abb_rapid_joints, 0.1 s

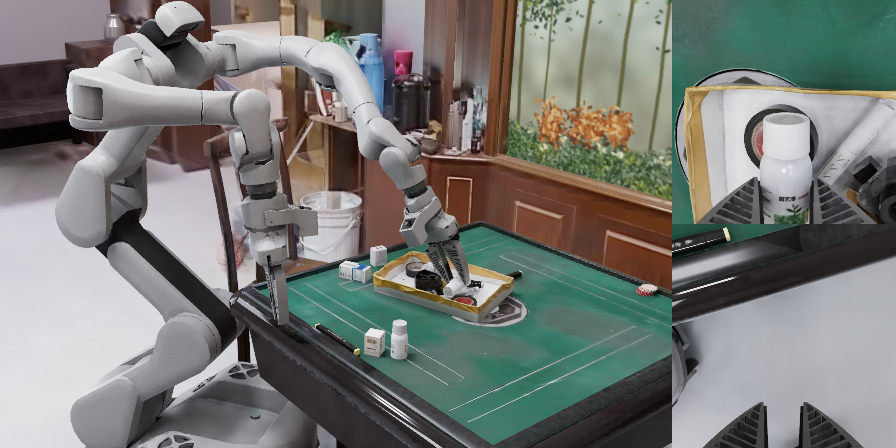R joints 63 -80 -117 -117 74 -79 11, 446 -390 150, 14 -4 -99, 62 -78 11, 22. L joints -46 3 131 -63 -35 39 -37, 696 78 68, 42 13 -90, -88 30 -37, 32. Camera 1032 -1661 847, -33 88 -34, 94 35 0
T_ROB_R: MoveAbsJ [63.3,-80.0,-117.3,-116.6,74.2,-79.3,10.9], vmax, fine, tool0;
T_ROB_R: g_MoveTo 22.0;
T_ROB_L: MoveAbsJ [-45.8,2.5,131.3,-63.2,-35.2,38.6,-36.9], vmax, fine, tool0;
T_ROB_L: g_MoveTo 32.3;

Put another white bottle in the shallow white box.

T_ROB_R: g_MoveTo 23.4;
T_ROB_L: MoveAbsJ [-43.7,1.7,131.5,-61.0,-34.7,37.7,-36.5], vmax, fine, tool0;
T_ROB_L: g_MoveTo 0.0;
